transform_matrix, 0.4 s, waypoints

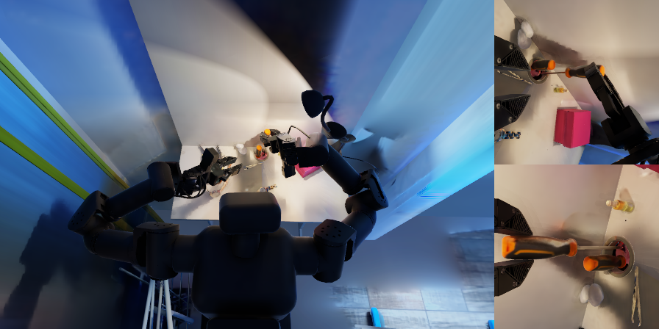R 542 -80 170, 73 30 -61, -38 93 0, 30. L 398 44 166, 58 -64 -50, -74 -67 0, 29. Camera -144 -11 1173, 47 1 -88, 2 -100 0
right matrix: -0.568 -0.379 0.731 0.542 -0.230 0.925 0.301 -0.080 -0.790 0.003 -0.613 0.170; gripper: 0.030
left matrix: 0.334 -0.744 0.579 0.398 -0.372 -0.668 -0.644 0.044 0.866 0.000 -0.500 0.166; gripper: 0.029

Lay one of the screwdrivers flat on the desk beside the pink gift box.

right matrix: -0.801 -0.008 0.598 0.478 0.165 0.959 0.233 -0.128 -0.575 0.285 -0.767 0.200; gripper: 0.019
left matrix: 0.332 -0.745 0.578 0.398 -0.371 -0.667 -0.646 0.044 0.867 0.000 -0.498 0.166
